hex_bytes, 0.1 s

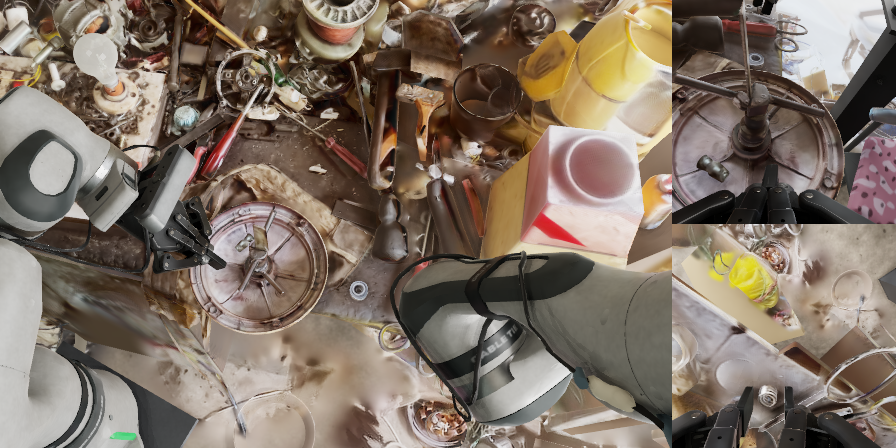R 199 996 282, -13 95 28, -91 0 -41, 30. L -176 955 352, 64 70 -31, -26 -19 -95, 0. Camera 1013, 0 92 40, 100 0 0

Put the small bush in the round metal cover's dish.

800800800800800800A7E800800800800800800FE9
